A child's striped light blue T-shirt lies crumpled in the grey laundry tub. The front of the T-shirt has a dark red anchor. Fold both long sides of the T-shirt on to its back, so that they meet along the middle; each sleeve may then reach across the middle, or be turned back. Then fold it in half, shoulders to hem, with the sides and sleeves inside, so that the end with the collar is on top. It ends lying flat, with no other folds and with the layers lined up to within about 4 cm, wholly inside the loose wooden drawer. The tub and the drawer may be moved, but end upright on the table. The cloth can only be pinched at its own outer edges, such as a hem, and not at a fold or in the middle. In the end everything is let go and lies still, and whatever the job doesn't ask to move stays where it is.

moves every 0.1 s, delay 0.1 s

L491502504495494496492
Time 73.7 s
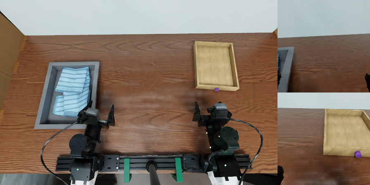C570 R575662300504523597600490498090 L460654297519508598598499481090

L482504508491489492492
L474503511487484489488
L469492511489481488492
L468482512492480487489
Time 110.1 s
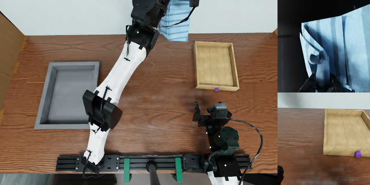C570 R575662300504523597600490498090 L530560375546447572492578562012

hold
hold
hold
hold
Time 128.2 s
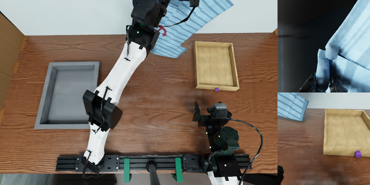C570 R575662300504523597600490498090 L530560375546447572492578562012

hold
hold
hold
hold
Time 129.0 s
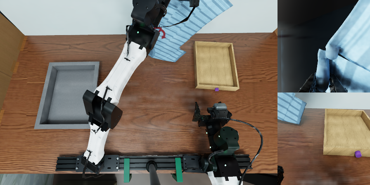C570 R575662300504523597600490498090 L530560375546447572492578562012

hold
hold
hold
hold
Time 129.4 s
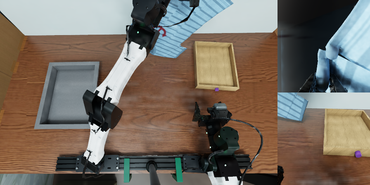C570 R575662300504523597600490498090 L530560375546447572492578562012

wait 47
L499500499494497503490
L499501498487493507490
L495495494484490508490
L489474482488488507490
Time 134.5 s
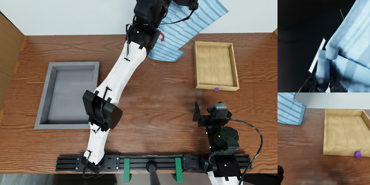C570 R575662300504523597600490498090 L531569380547464580483586548012

L484463471498491501490
L481466469506494497490
L482485474511500494490
L484498477515504493490
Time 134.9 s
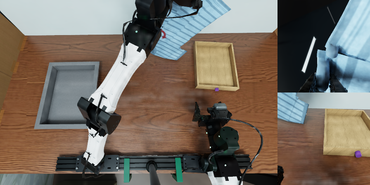C570 R575662300504523597600490498090 L529564374542468585478587544012

L488508478515508493490
L488514479514510494490
L485511475504505499490
L483505470493500504490
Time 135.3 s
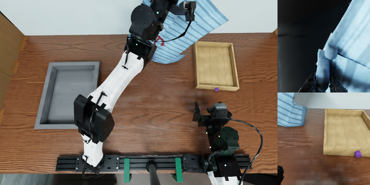C570 R575662300504523597600490498090 L527570370544451576488580559012

L483488466489495506490
L482475466489491506490
L484477470488489506490
L486484476487488507490
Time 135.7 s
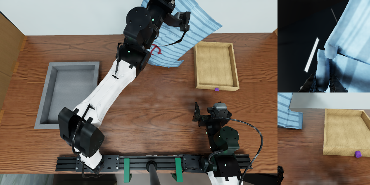C570 R575662300504523597600490498090 L524574364545471584477588543012

L486484480487487507490
L483477480488486507490
L481470477490486506490
L481468476491486505490
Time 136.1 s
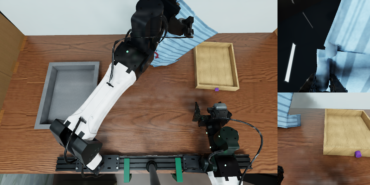C570 R575662300504523597600490498090 L523579360538499593460590517012

L481477477490485506490
L483489479488485507490
L483505477487486506490
L481513474487487505490
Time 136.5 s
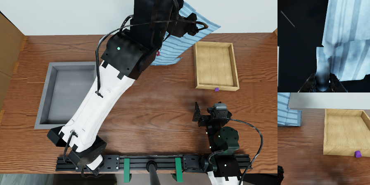C570 R575662300504523597600490498090 L518573351525518595449586498012

L483508479492490502490
L482503476494490500490
L478506469492489501490
L479501469494490500490
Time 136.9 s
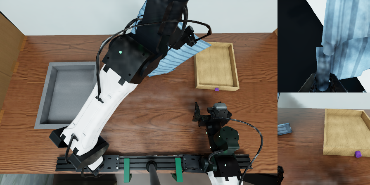C570 R575662300504523597600490498090 L515582344514535593442579479012

L477494467496490497490
L472494463496489497490
L473495465497490497490
L475499465497490497490
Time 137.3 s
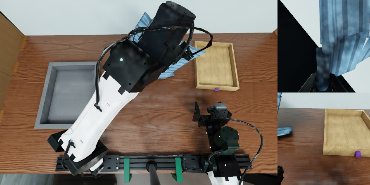C570 R575662300504523597600490498090 L511588335505546589440573466012

L474510464494489499490
L478513469494490500490
L479515470494489499490
L476517468492489500490
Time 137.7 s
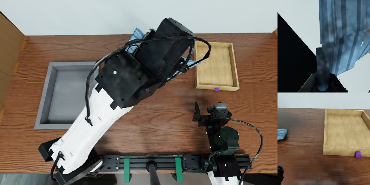C570 R575662300504523597600490498090 L506592325498553585442568456012

L477514470493490499490
L479514471496490497490
L478518469497490497490
L478521468496490497490
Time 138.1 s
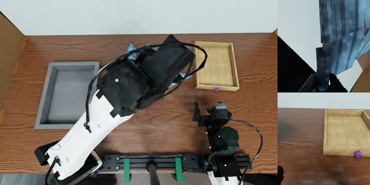C570 R575662300504523597600490498090 L501599316490562578444562444012

L477523469498491496490
L478525470500491495490
L478527470502492495490
L483517479503493495490
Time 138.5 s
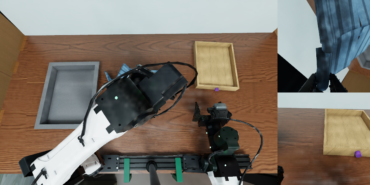C570 R575662300504523597600490498090 L496609306486566573449559437012

L482518479503493496490
L482522478503493496490
L480528473502493496490
L484519481503494495490
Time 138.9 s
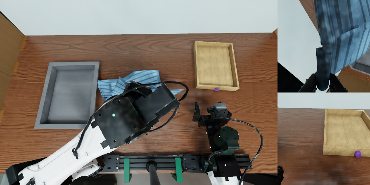C570 R575662300504523597600490498090 L491617298485567572453560435012

L484519481503494495490
L483523479503494495490
L481528475502494496490
L484521481502494496490
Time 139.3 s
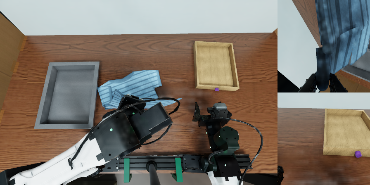C570 R575662300504523597600490498090 L488625291485568571458561433012

L485518485503494496490
L485517486503494497490
L485517486502495498490
L486514488502495499490
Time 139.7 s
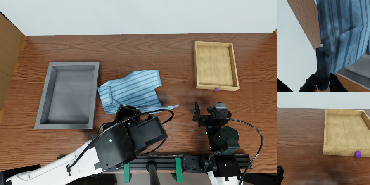C570 R575662300504523597600490498090 L485631285485569571463563431012

L487512490502496500490
L488510492503496500490
L488509494503497500490
L488508494503497500490
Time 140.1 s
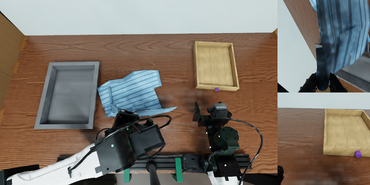C570 R575662300504523597600490498090 L484635282484569570466563430012

L488508494503498501490
L488508494502498501490
L488506496502498501490
L489504498502498501490
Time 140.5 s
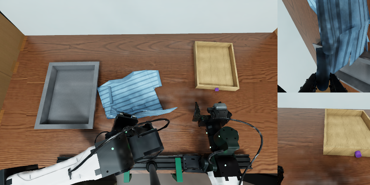C570 R575662300504523597600490498090 L483637280484569570468564430012

L491503498502499502490
L491503498502499502490
L491503499502499503490
L491503499502500503490
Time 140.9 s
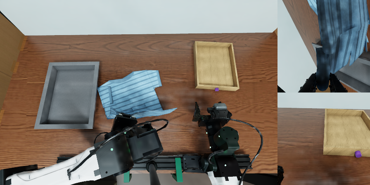C570 R575662300504523597600490498090 L482637280484569570469564430012

L494501500
L496500500
L497500500
hold
